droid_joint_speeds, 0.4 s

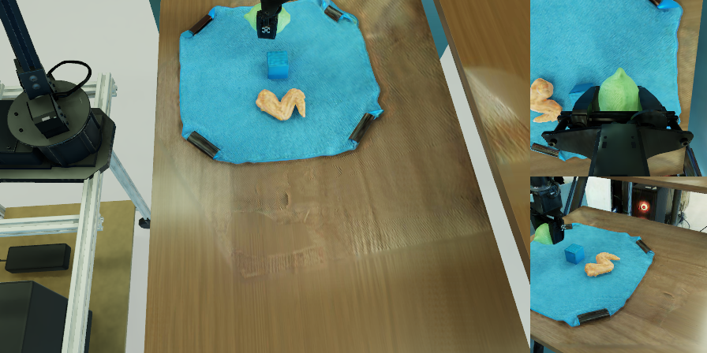R joints 26 9 11 1 69 31, 293 141 57, -1 2 -100, 11 99 2, 43. Camera 285 -350 530, 0 45 -89, 100 -1 -1

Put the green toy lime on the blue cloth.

[0.08, 0.13, 0.01, 0.00, -0.13, -0.14, 0.35]
